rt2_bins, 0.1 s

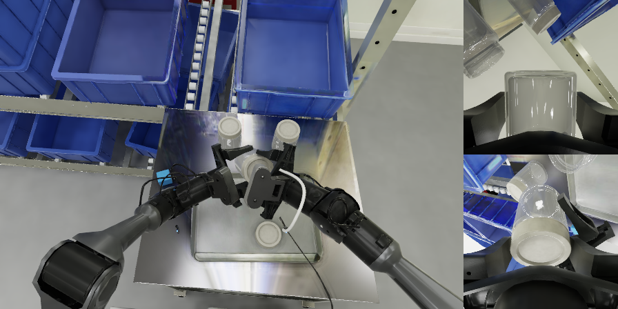R 354 13 231, 59 54 -60, -79 23 -58, 73. L 393 26 183, 55 -83 -9, 66 37 65, 74. Camera 73 58 819, 48 3 -88, 7 -100 1

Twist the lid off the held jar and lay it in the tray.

0 127 128 128 119 126 140 85 129 129 128 132 130 125 85
